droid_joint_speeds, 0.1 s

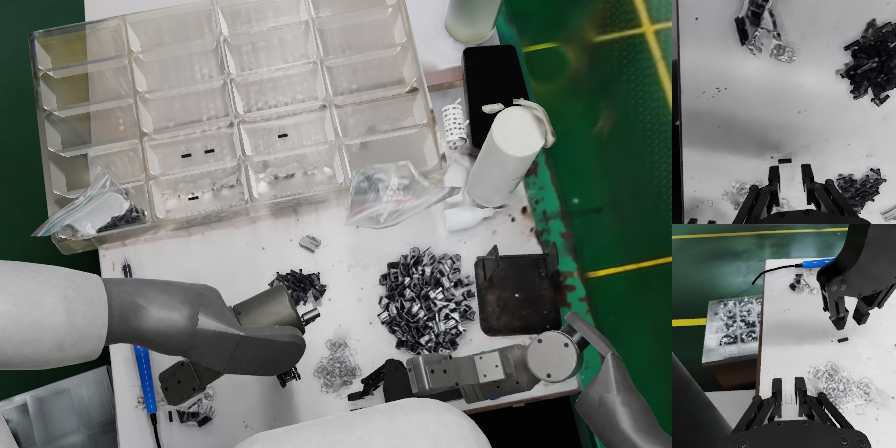R joints -22 33 -21 -97 1 -14 58, 179 -25 33, 0 93 -37, 100 0 0, 12. L joints -90 21 128 -111 73 -50 -26, 258 62 34, 0 0 -100, 97 25 0, 21. Camera 105 17 1117, 28 -5 -96, -19 -98 0

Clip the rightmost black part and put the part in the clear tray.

[0.00, 0.00, 0.00, 0.00, 0.00, 0.00, 0.00, 0.81, -0.01, 0.00, 0.00, 0.01, -0.01, 0.00, -0.01, 0.71]
